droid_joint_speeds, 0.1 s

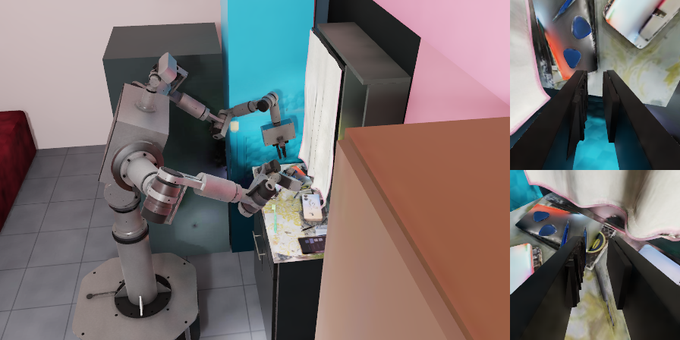R joints -7 88 30 -52 16 37 47, 546 128 65, 63 53 -57, 64 -77 -1, 21. L joints 14 77 -72 -78 -25 113 43, 515 307 100, 17 1 -98, -98 -9 -17, 14. Camera 138 -1490 1265, 11 82 -56, 99 -14 0

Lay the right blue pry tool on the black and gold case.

[0.25, -0.67, -0.14, -0.98, 1.12, 1.03, -0.33, 0.72, 0.00, 0.00, 0.00, 0.00, 0.00, 0.00, 0.00, 0.80]
